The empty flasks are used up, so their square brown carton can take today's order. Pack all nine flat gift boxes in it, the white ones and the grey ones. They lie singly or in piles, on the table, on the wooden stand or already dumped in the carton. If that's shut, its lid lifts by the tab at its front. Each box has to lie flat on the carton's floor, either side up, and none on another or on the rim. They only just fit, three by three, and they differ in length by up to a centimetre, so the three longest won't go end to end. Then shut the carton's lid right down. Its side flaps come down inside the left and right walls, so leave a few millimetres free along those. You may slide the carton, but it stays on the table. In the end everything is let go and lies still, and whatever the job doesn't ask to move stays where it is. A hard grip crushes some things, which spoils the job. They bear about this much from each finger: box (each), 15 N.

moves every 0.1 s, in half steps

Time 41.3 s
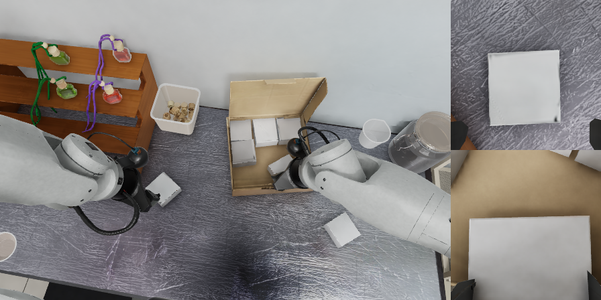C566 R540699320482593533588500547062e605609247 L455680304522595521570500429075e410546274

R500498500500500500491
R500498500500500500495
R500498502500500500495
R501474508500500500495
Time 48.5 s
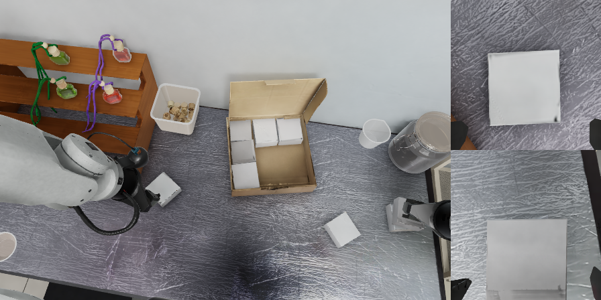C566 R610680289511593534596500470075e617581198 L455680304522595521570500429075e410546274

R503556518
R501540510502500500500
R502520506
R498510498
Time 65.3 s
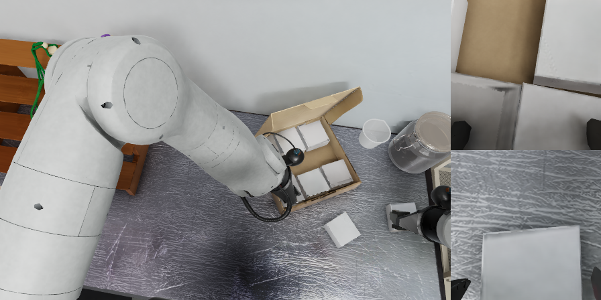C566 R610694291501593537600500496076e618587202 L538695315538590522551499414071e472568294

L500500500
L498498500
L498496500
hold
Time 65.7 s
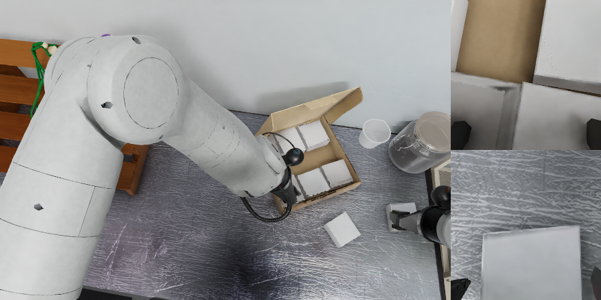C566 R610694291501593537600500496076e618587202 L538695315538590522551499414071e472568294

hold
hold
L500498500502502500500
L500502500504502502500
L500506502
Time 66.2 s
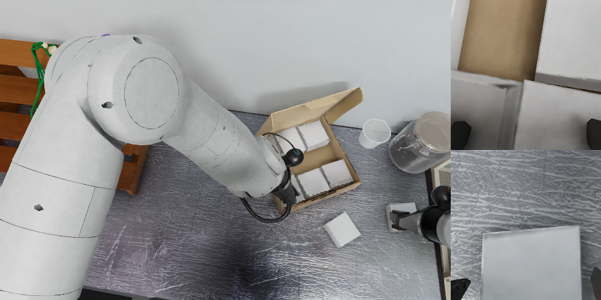C566 R610694291501593537600500496076e618587202 L538695315537590522551500414071e472568294

L502504500
L504504500
L504504500
L504502500
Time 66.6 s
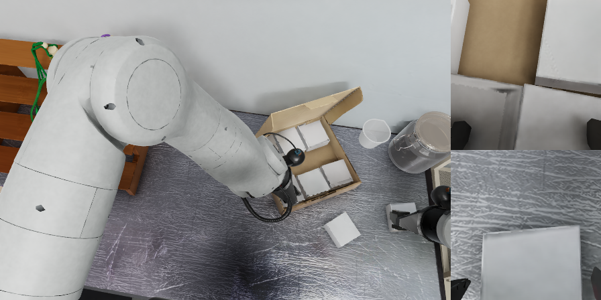C566 R610694291501593537600500496076e618587202 L538695315537590523551501414071e473568294

L506502500e515498493
L506502500e517498493
L506500500
hold
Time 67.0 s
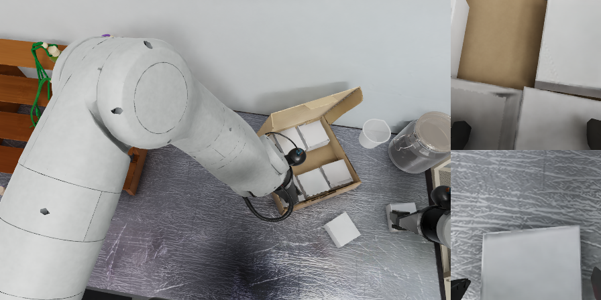C566 R610694291501593537600500496076e618587202 L539695315537590523551501414071e475567293

hold
hold
hold
L500500500
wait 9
L502500500
L504500500
L506500502
L506502502
hold
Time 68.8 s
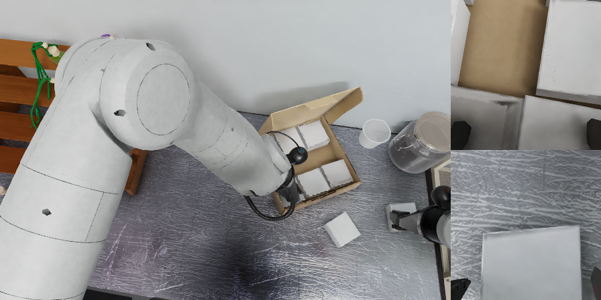C566 R610694291502593537600500496076e618587202 L540695316537590523551501414071e475567293

hold
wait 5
L500488502506492504500
L499474508513484511500
L500472530520474520500
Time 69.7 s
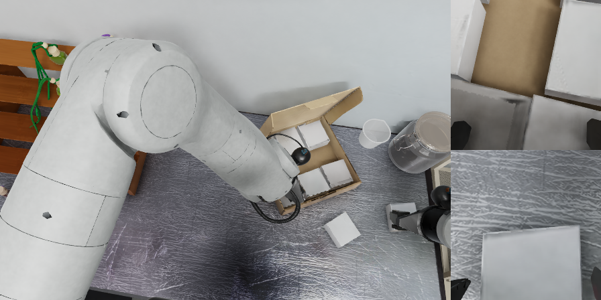C566 R610694291502593537600500496076e618587202 L539693318529591532558510419071e478567292

L500476548522464526500
L503486560516454525500
L505494567510448523500e526568500
L506512555505456518500e511586509
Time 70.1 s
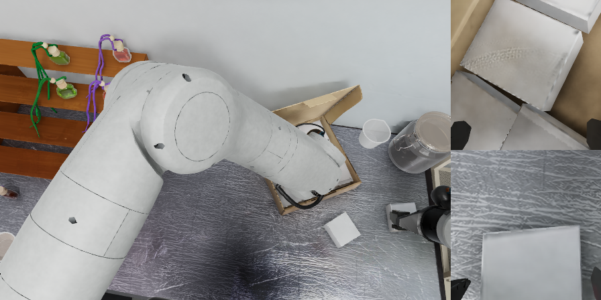C566 R610694291502593537600500496076e618587202 L537690331498589546577531444071e486573289

L505532535497464510500
L503540514498482504500
L502538502
L498522500e502520498
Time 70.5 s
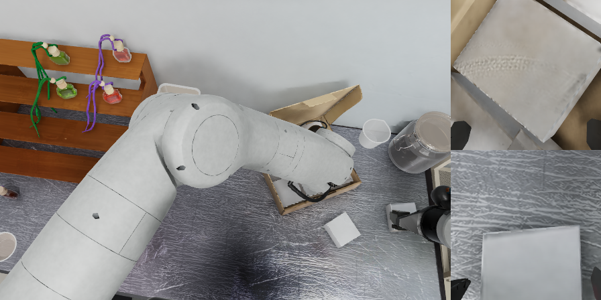C566 R610694291502593537600500496076e618587202 L538697333490589544582532453071e488584289

L500506502
L500498504
L500498504
L500498504
L500498504
L500498504
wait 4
L498502502
L498506500
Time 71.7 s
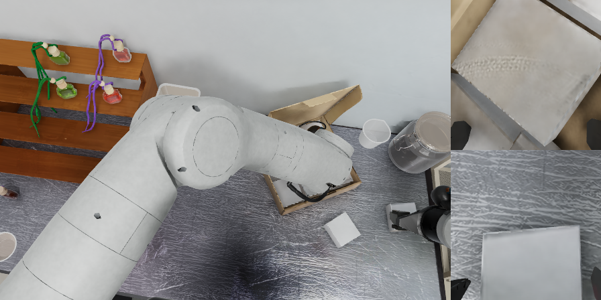C566 R610694291502593537600500496076e618587202 L537698334490589544582533453071e488585288

L502508498
L502508498
L502508500
L500500500
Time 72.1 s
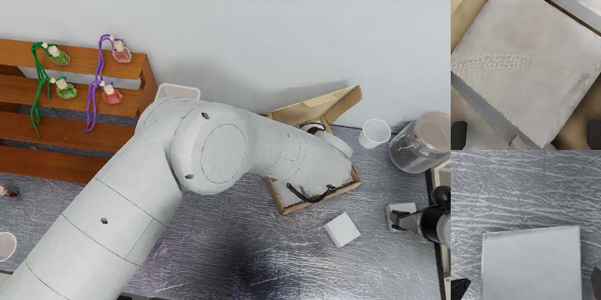C566 R610694291502593537600500496076e618587202 L538699334490589544582533453071e490585287

L500500500
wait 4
L500502500
L504502500
L506502500
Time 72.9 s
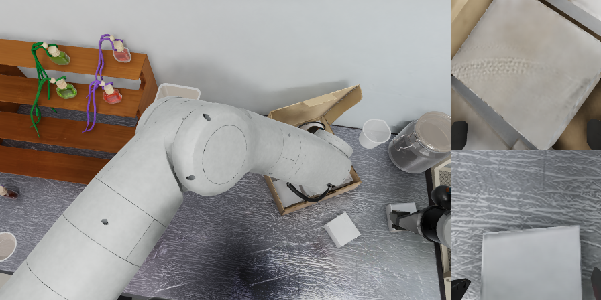C566 R610694291502593537600500496076e618587202 L538699334490589545582533453072e490585287

L506502498
L508502499
L506502497
L504502496
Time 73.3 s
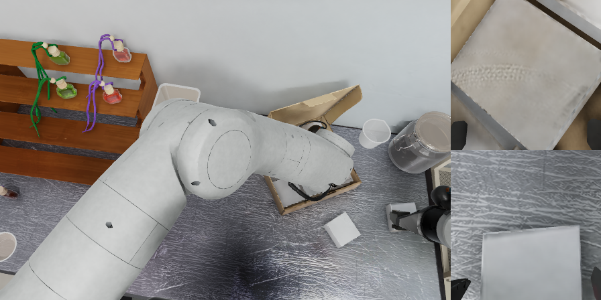C566 R610694291502593537600500496076e618587202 L538699335490589545582533454072e491585286

L502502494
L502502494
L502502494
L502502496
L502502496
L502502496
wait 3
R500512500 L501478488
R500522500 L500456480
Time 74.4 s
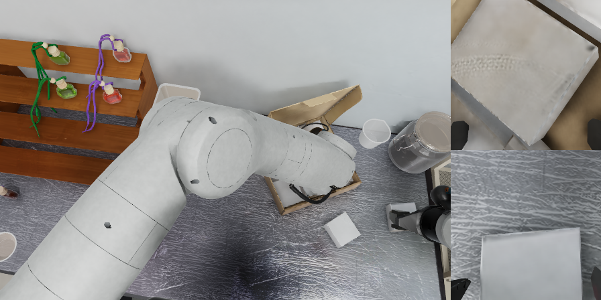C566 R610696291502593537600500496076e618587203 L539697331490590543582532452072e491583287

R500528498 L498424478
R500526498 L495402486e454444524
R498516498500500500495 L495392482e441448529
R498506496500500500495 L496398474
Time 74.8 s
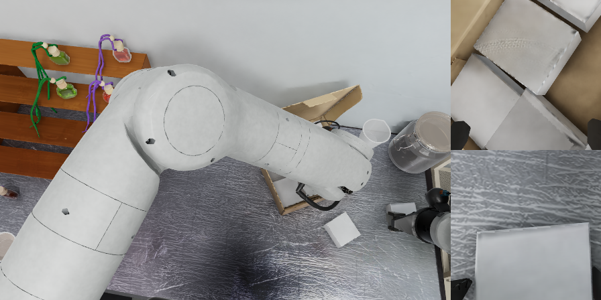C566 R610699291502593537600500496073e618589204 L539681324490590543582532452072e483572290

R500502498500500500491 L490394475502500496510
R500502498500500500491 L486388475502502496510e439446515
R500502498500500500491 L470386473500504494506e414452521
R500502498500500500491 L461394467497504490500
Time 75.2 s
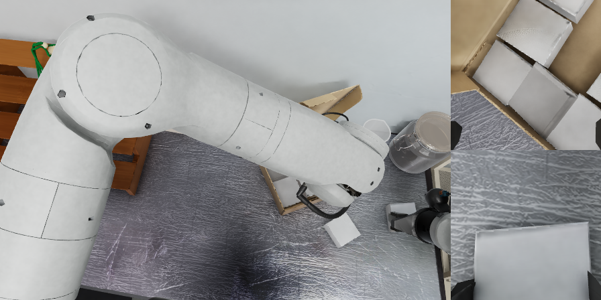C566 R610700291502593538600500496061e618589204 L535661315494591541581529449081e469562293

R500500498500500500491 L420430475493510485500
R500500498500500500491 L389466483490516481500e320480515
R500500498500500500495 L370514489486516481500e309516508
R500500500500500500495 L379548486482514480500
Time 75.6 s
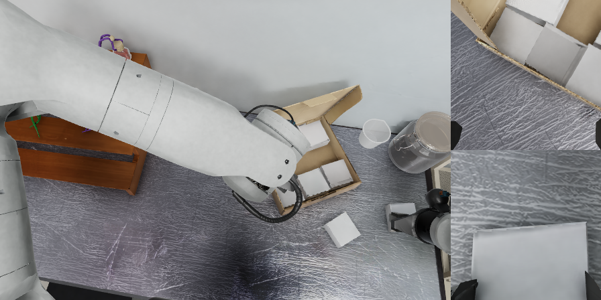C566 R610700291502593538600500496060e618589204 L516658310512594532576513436081e440558294

R500500500500500500495 L389568487483512487500
R500500500500500500506 L404570490487508489500
R500474500 L428554492491504491500
R500446500 L450536496492502495500
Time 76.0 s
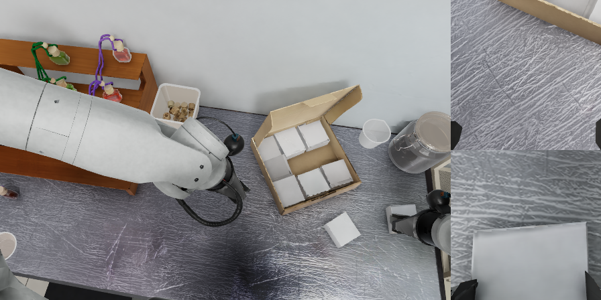C566 R610697290501593536600500496060e618588203 L500670307521595522571500430081e419565291

R480418520502494500500 L476514502e487492491
R459408535502488500500 L487504507e504482496
R425432558504480500500 L495494514
R402462570504474500500 L497494512
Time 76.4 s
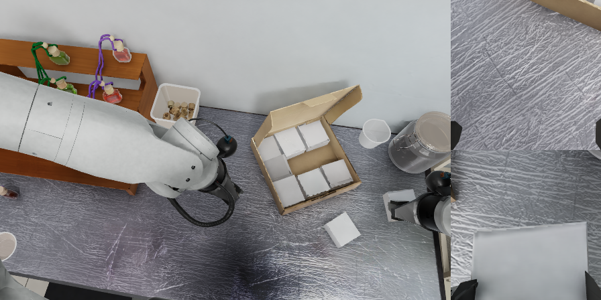C566 R599684296498593536600500506060e618587204 L498672306522596520571499429081e418564290

R379478576504470502500 L497496510
R379478580504470500500 L497496508
R385480577504472500500 L497498508
R396482574504474500500e480572577 L500498506
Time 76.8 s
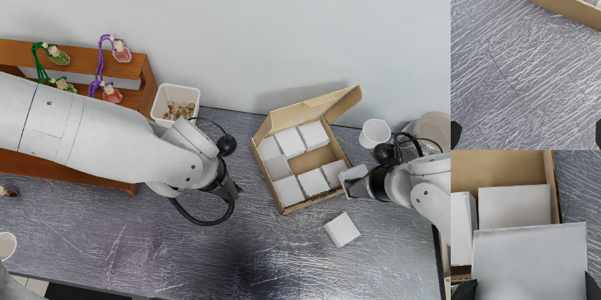C566 R575681310490593535596500527060e616599217 L498671307521595521571499430081e418564290

R429484554502482500500e481550559 Le508488501
R451490536502488502500 Le508488501
R482494521
R493496509
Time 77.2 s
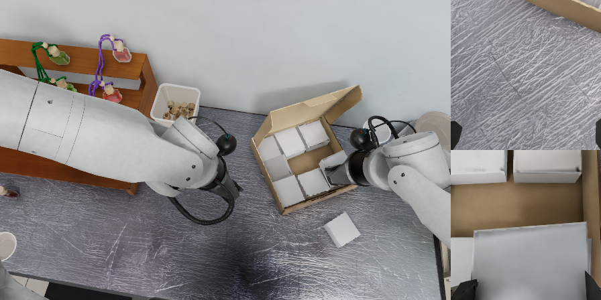C566 R567680316487593535594500534060e614606225 L497671307521595522571500430081e419562289

R502498504
R500496504
R500496504
R500496504
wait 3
R498506522510504501500
R496514544520508500500
R495526558526512498500
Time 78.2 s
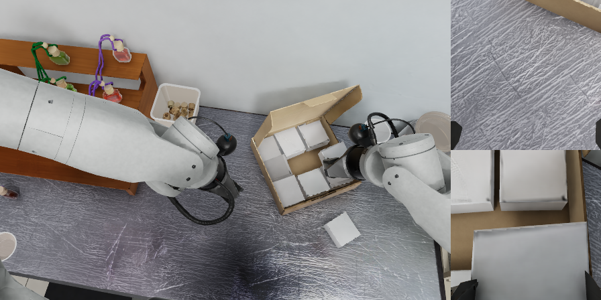C566 R567680322488590543595497531060e613607225 L497671307521595521571500430081e419562290

R493532564530512498500
R494542548524508500500
R498550530516506499500
R499548512506504500500
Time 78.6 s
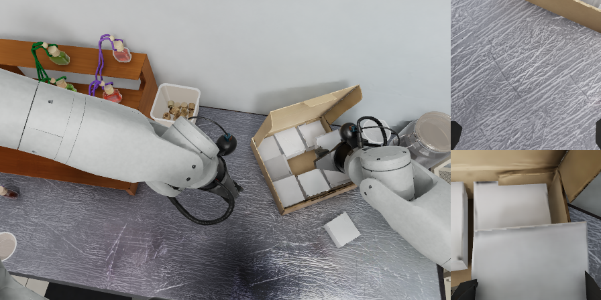C566 R566688334493580560597491523060e610614228 L497671307521595521571500430081e419562290

R498542498
R501524492
R501512488
R501504486
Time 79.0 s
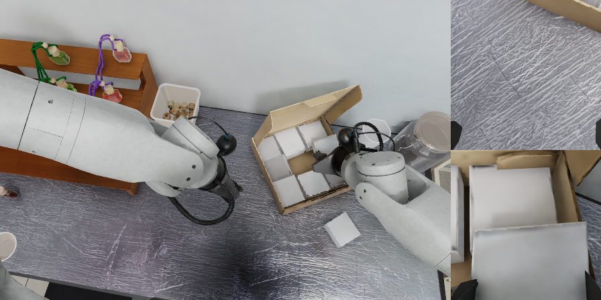C566 R566692333493580560597492523060e610615228 L497671307521595521571500430081e419562290

R501502482
R499504482
R501504484
R499504490
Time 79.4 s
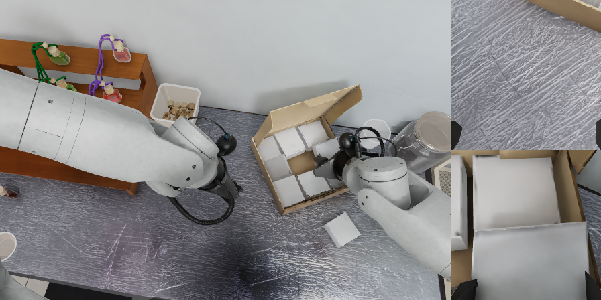C566 R567692331493580560597492523060e610614226 L497671307521595521571500430081e419562290

R500502494
R498506498491498493500
R498508500481498488500
R495504510479498486500
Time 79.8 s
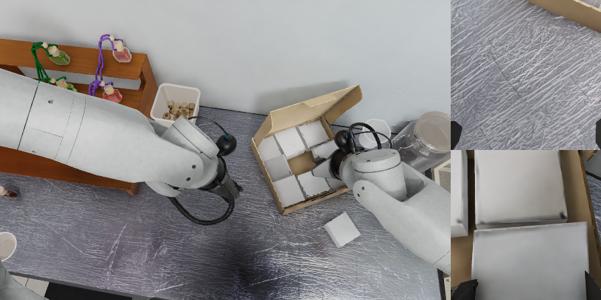C566 R566693330497586552596488525060e609615230 L497671307521595521571500430081e419562290

R497504512477498482500
R497508512481498486500
R497514512487500491500e484492547
R504520504493500493500e495482532
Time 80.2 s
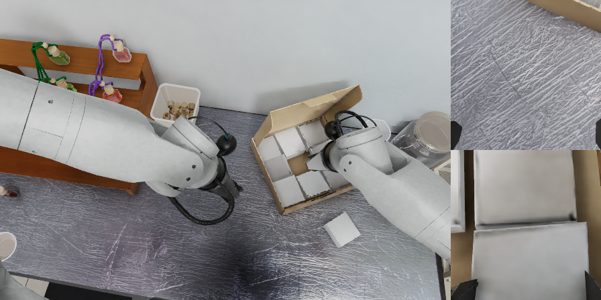C566 R566696331504591541595484528060e605617239 L497671307521595521571500430081e419562290

R504516504
R504510500500500500514
R500504500500500500506
hold
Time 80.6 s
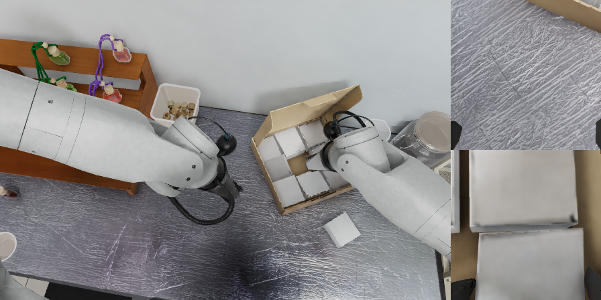C566 R566697332504591540594483528067e605616240 L497671307521595521571500430081e419562290

hold
hold
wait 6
R501476488
R502452478
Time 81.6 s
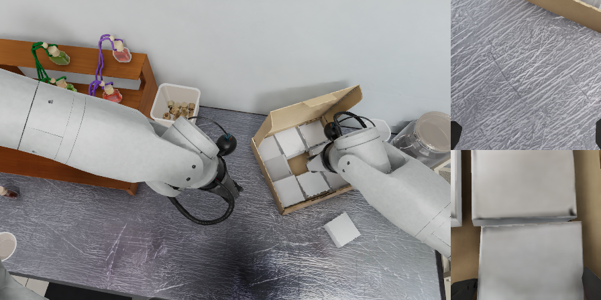C566 R567695330505592540594483528066e606614238 L497671307521595521571500430081e419562290

R504440452500498502500
R506442428498494506500
R515462395493488507500e549430422
R516476375491486509500e546422403
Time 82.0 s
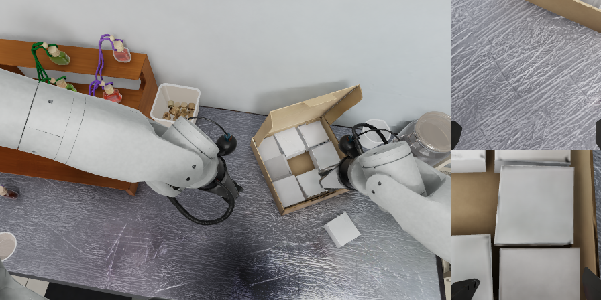C566 R569685313499593538594488533066e614604226 L497671307521595521571500430081e419562290

R521482365489486509506
R519482361489484511506
R519486367489486509500
R516488377489488509500
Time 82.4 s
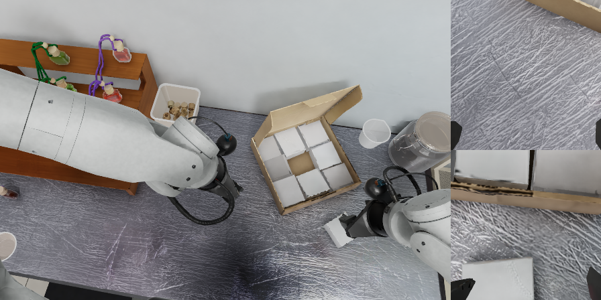C566 R573682288489594531590496543071e618588205 L497671307521595521571500430081e419562290

R509492410491490507500
R507494438494494503500
R500498470
R497500486
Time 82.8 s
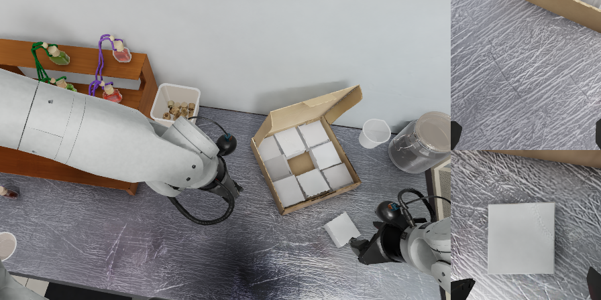C566 R575680278486595528588500547071e616581196 L497671307521595521571500430081e419562290

R497500494
R496500496
R496502496
R496502496
R496500496
R498500498
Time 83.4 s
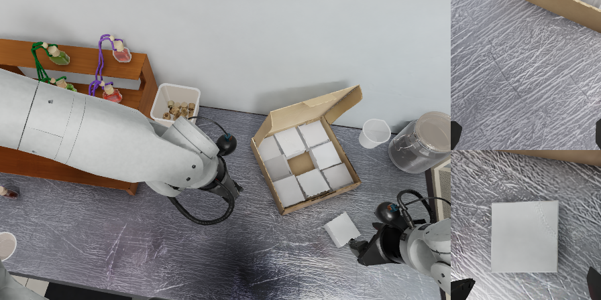C566 R575681277486595527588500547071e616581196 L497671307521595521571500430081e419562290

hold
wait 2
R495516508502500500500
R491532515504500502500
R486552521506502504500
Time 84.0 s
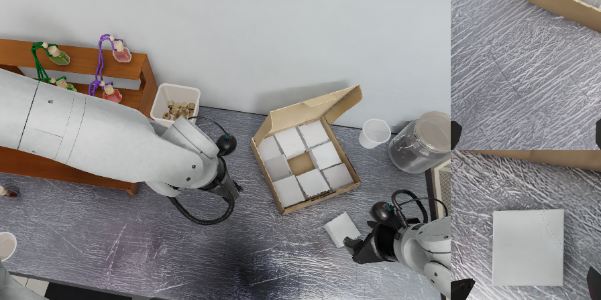C566 R573683279484594529588500547071e617583198 L497671307521595521571500430081e419562290

R486562525508502503500
R489552517
R491536511502500502500
R497516508
